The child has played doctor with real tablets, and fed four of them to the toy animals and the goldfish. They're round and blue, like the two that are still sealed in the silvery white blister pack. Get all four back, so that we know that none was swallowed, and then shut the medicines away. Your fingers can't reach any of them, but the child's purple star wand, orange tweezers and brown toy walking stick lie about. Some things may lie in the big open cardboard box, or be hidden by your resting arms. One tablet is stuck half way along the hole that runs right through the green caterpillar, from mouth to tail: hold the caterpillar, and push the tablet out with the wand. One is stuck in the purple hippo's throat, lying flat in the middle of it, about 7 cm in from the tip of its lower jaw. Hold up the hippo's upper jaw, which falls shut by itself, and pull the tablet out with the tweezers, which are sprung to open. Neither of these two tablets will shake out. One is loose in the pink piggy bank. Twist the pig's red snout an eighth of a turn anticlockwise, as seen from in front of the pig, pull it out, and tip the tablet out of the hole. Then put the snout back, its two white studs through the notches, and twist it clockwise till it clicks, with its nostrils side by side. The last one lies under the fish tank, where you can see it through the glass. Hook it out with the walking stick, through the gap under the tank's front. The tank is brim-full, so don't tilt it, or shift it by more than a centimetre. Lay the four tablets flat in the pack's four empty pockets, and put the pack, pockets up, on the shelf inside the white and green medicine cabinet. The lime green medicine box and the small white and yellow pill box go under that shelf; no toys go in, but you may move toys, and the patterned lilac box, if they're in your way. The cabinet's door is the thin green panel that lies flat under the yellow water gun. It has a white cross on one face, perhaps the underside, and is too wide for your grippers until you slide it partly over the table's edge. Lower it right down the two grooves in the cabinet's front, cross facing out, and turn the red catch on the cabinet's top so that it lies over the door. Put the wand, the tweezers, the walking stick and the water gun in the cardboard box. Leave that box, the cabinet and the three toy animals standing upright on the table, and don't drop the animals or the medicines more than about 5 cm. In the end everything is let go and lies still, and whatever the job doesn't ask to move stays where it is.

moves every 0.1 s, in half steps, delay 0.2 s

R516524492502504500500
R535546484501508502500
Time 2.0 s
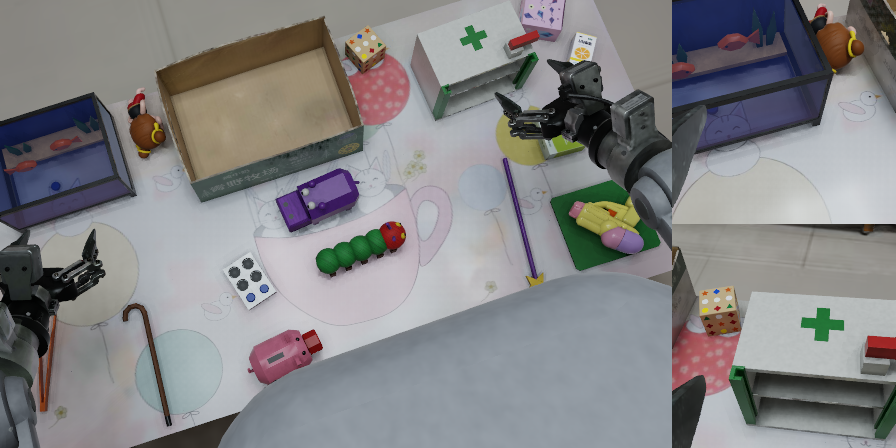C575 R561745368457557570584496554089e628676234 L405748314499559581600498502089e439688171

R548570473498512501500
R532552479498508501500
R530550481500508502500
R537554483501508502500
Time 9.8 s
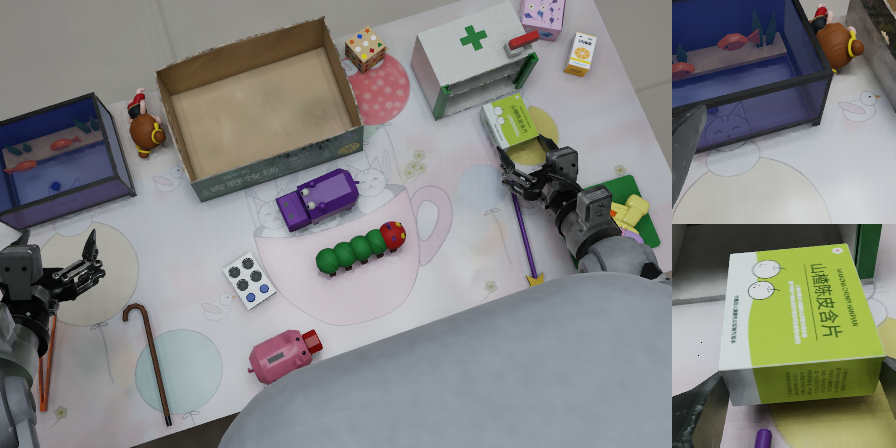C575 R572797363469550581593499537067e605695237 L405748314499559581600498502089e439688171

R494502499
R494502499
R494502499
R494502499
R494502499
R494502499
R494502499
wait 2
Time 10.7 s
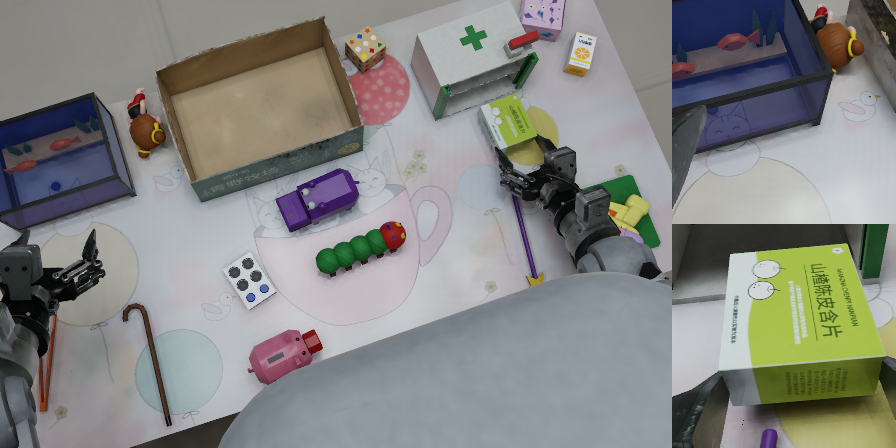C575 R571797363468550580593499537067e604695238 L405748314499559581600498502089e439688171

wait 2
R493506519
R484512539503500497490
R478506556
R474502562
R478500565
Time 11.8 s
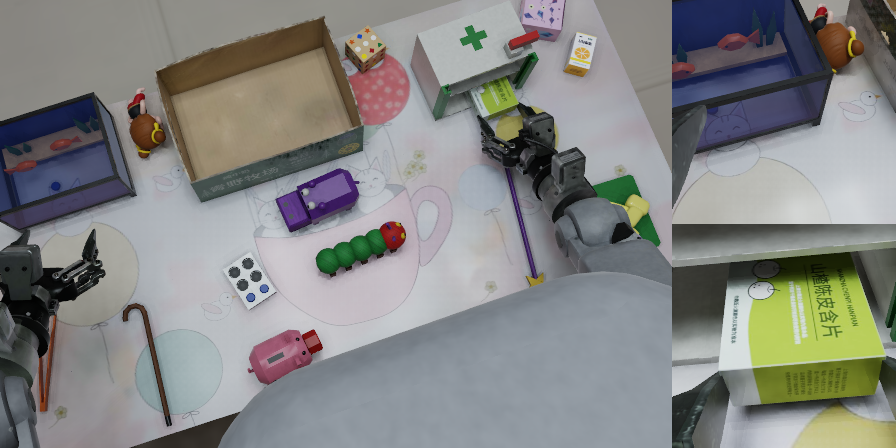C575 R564798380468549581593498537067e598700251 L405748314499559581600498502089e439688171

R485502533
R492500525
R494502517
R494502515
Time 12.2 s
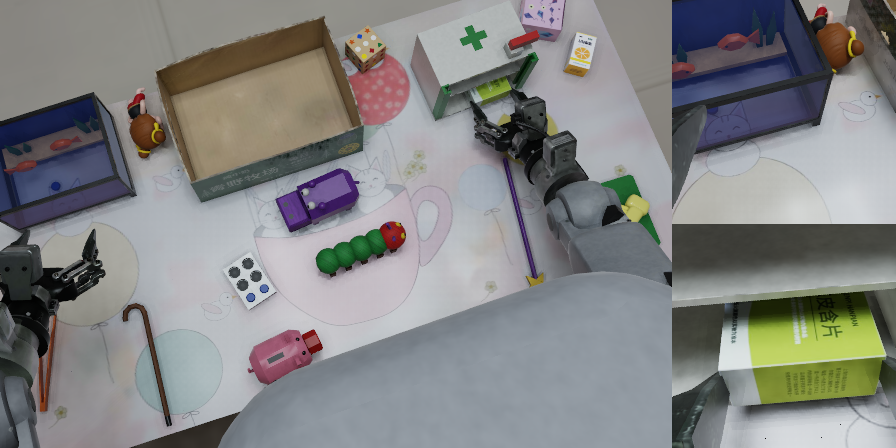C575 R562799385469550581593498537067e595701255 L405748314499559581600498502089e439688171

R492502516
R494502517
R494502515
R495502511
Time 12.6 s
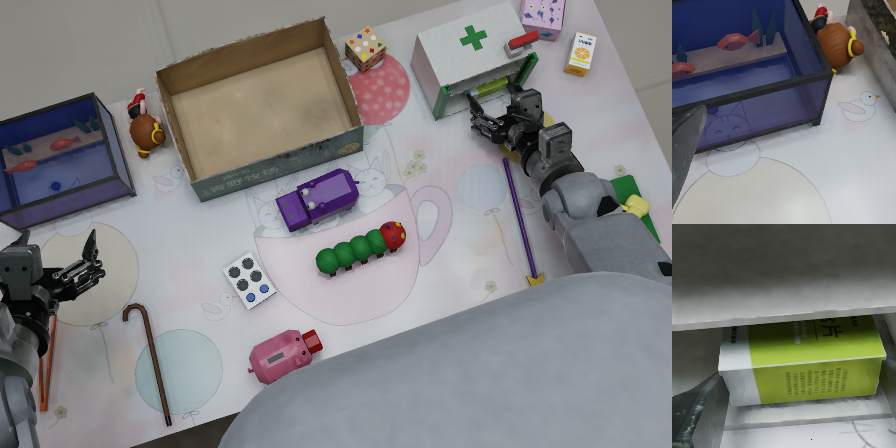C575 R561799388469550581593498537067e594701258 L405748314499559581600498502089e439688171

R496504507
R499506504
R500504502500500500514
R500504500500502500508
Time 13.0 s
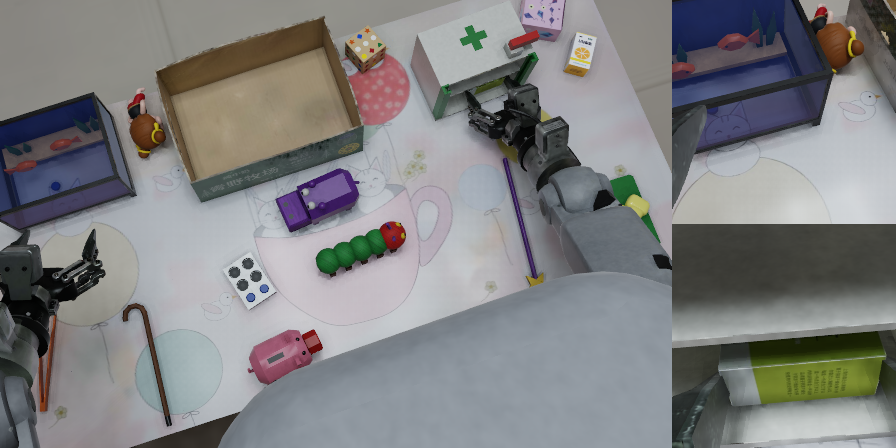C575 R560799390468549581593498537067e593702261 L405748314499559581600498502089e439688171

R500504498500502500506
hold
hold
hold
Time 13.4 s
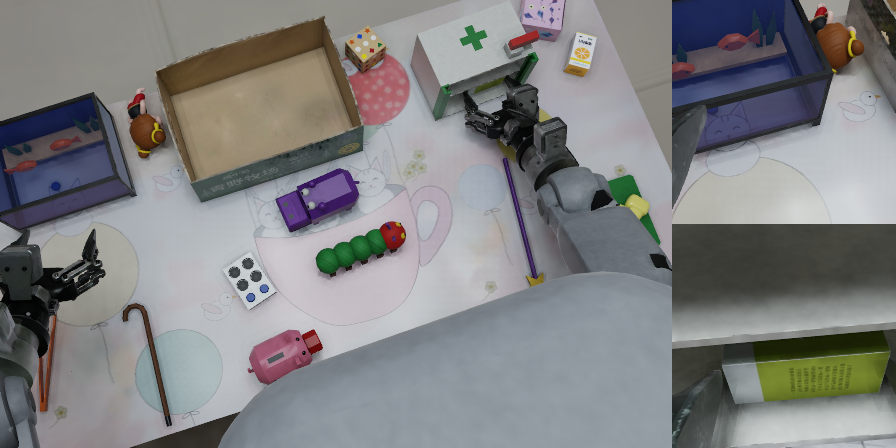C575 R560800390469549581593498537075e592702260 L405748314499559581600498502089e439688171

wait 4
R509498480
R518494459
R532488440
R539480436
R531482450500502500500
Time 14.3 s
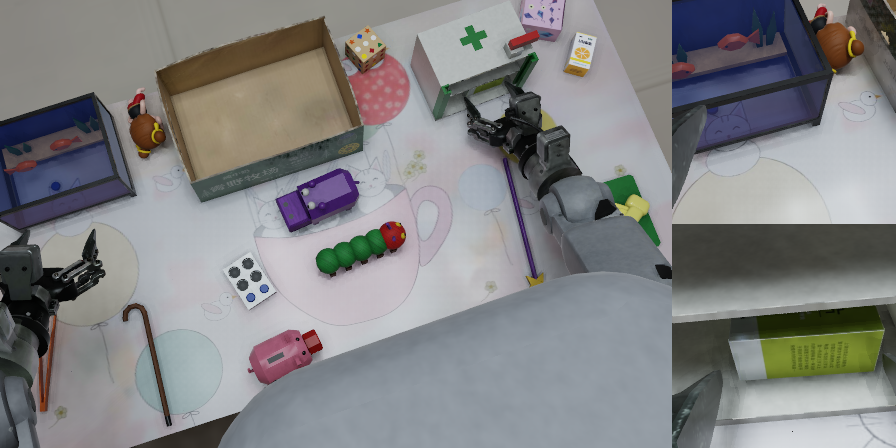C575 R562799384469549581593498537075e595701255 L405748314499559581600498502089e439688171

R543486486500516500491
R558484515500530502491
R564480526500536502487
R564482524500534502491
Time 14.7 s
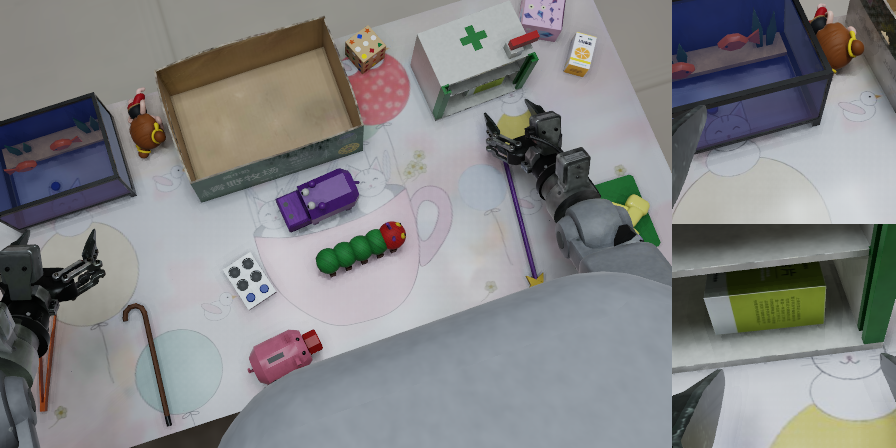C575 R572796379478550584596498527068e598700247 L405748314499559581600498502089e439688171

R562482526500534502487
R564484526500536502491
R555482528501532502492
R545482526501526502500e492504515
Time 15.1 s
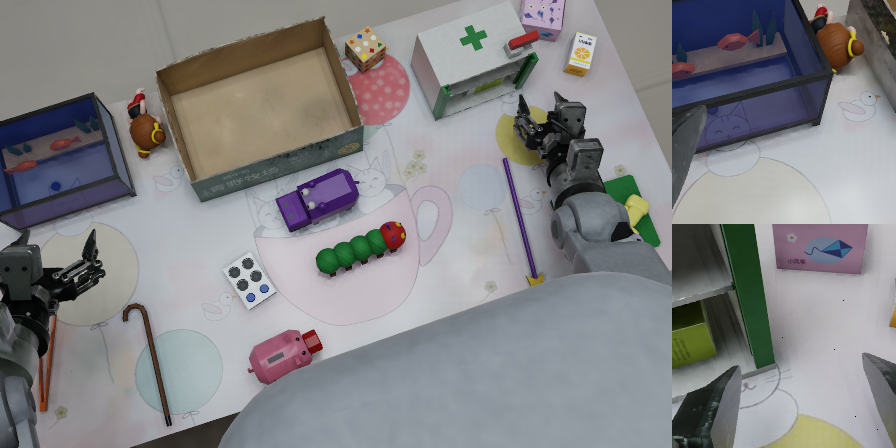C575 R584794383497551586600498505056e595701246 L405748314499559581600498502089e439688171

R540486522501522502500e500502516
R519490515502510500500
R514492512500508500500
R519496507500510500500
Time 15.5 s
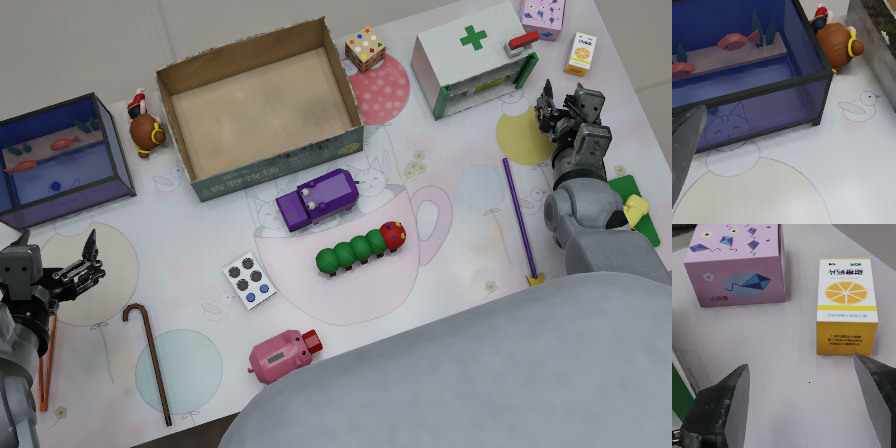C575 R592792387511550586599499487050e592702248 L405748314499559581600498502089e439688171

R518494511501510502500
R516494510500510502500
R519496507500510502500e509498513
R515494508501508502500e511496513
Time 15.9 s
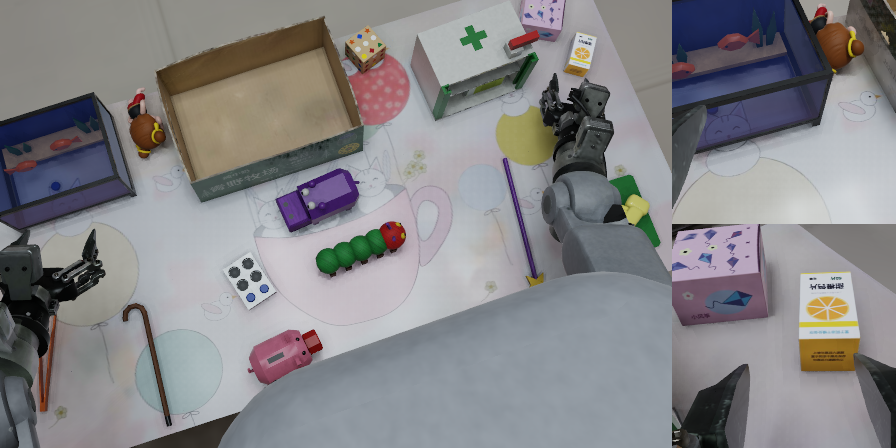C575 R596791389516550585598499482050e591702249 L405748314499559581600498502089e439688171

R512494509500504498500
R511496507500506500500
R505498505
hold
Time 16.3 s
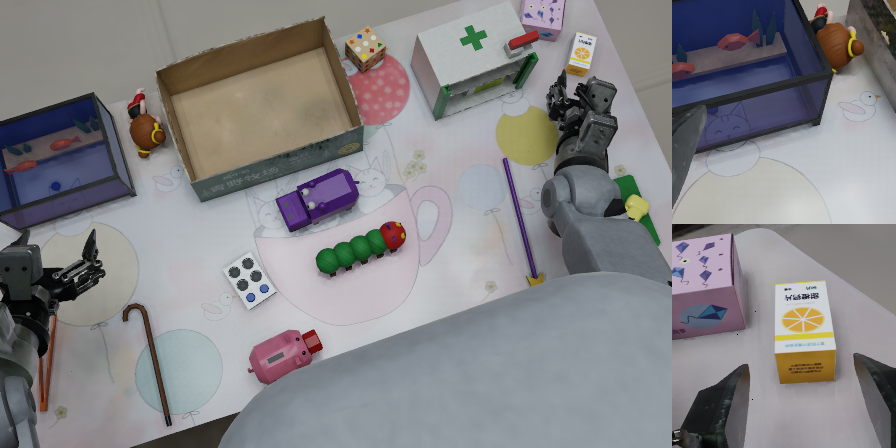C575 R599790390521550584597500476050e592702251 L405748314499559581600498502089e439688171

hold
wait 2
R505518514
R510538525500504500500
R511546532
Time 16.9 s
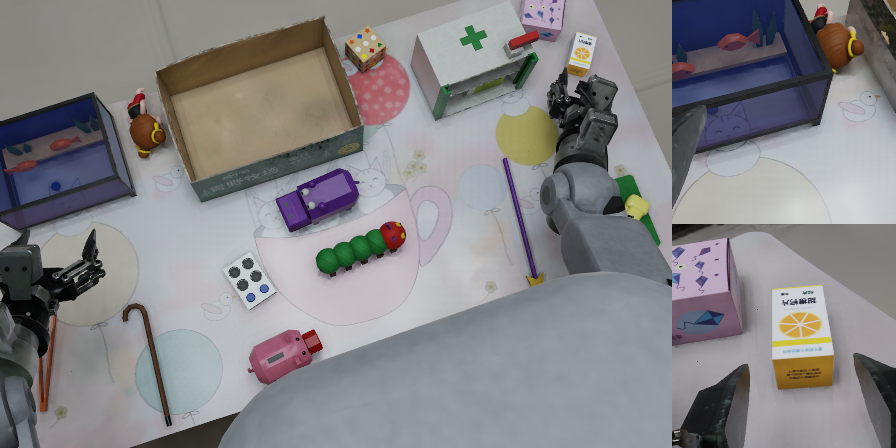C575 R599791391522550584597500475050e591703252 L405748314499559581600498502089e439688171

R504548534498502500500
R502534523
R500520515
R497510505500500500460
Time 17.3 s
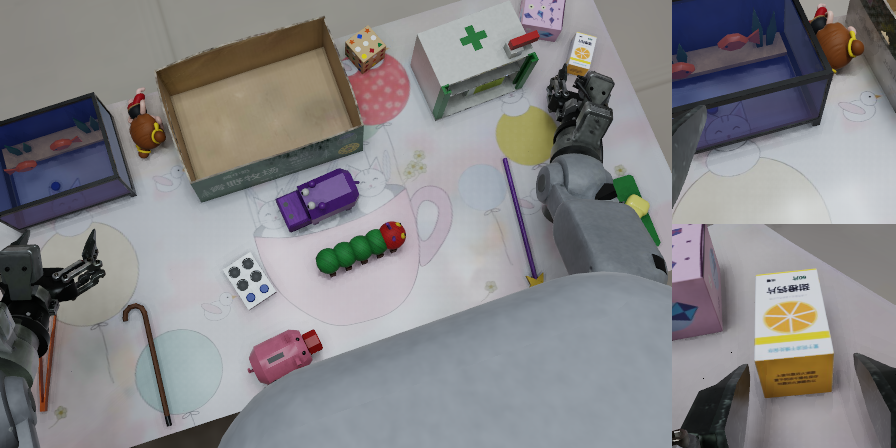C575 R602799397524551583596500472050e587703262 L405748314499559581600498502089e439688171

R497504503500500498460
R496500501500498498460e507498504
R496500501500498500465e510496502
R498500500500498500465
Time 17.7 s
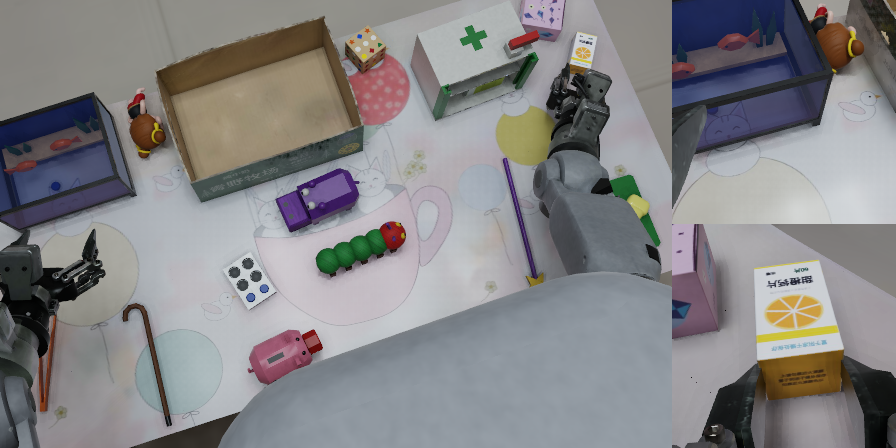C575 R602800397525550583596500471036e585703265 L405748314499559581600498502089e439688171

R498500500500498500465
R498480500
R498460500
R501444502
